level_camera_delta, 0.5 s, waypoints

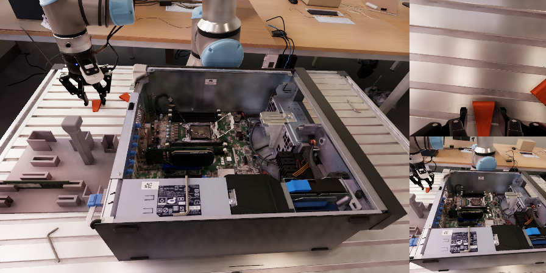R -310 465 569, 0 100 0, 98 0 18, 45. Camera 484, 5 73 69, 100 -7 0

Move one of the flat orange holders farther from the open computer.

R502505500500500500499
